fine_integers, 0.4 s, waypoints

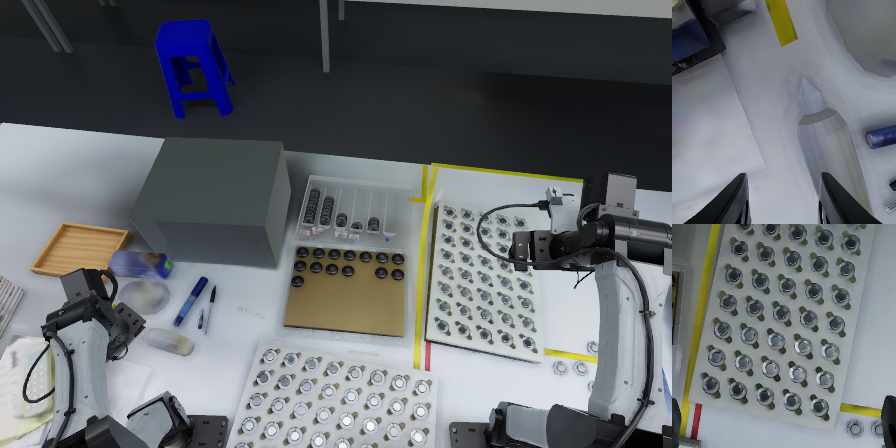R 279 -374 305, 45 2 -89, 2 -100 -1, 98. L 167 459 122, 18 24 -95, 84 -54 3, 35. Camera -102 -20 943, 57 3 -82, 3 -100 -2
27906,-37435,30488,-30373,-253,-7291,9820,16653,45874,12208,-26168,-14438,-4186,3512

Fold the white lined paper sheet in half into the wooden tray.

27905,-37434,30488,-30372,-253,-7292,9820,14581,48195,4398,-23021,-18281,-3415,3304
